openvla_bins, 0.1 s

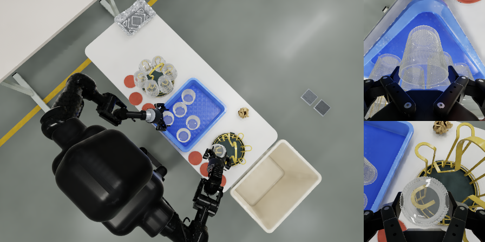R 193 154 1226, 26 -46 85, 91 40 -6, 69. L -75 -16 1320, 53 7 85, -8 -99 13, 87. Camera 1388, 0 -13 -99

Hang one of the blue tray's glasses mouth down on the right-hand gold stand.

128 128 128 128 128 128 160 128 128 128 128 128 128 254
